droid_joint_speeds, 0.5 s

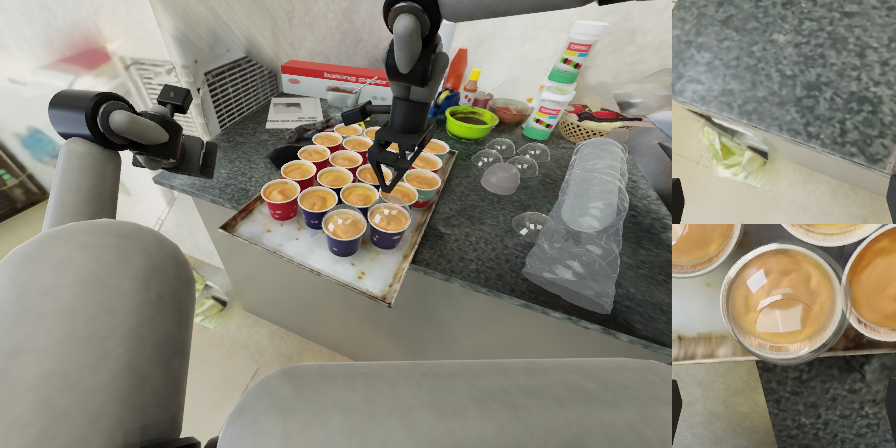R joints -107 23 -87 -82 72 72 -38, 469 -63 171, 0 -1 -100, 84 -54 1, 88. L joints -10 37 24 -133 57 89 19, 546 342 151, 73 12 -67, -2 -98 -20, 89. Torso joints 557. Base. Camera 63 58 446, 71 -2 -70, -2 -100 1

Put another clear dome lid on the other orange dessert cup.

done
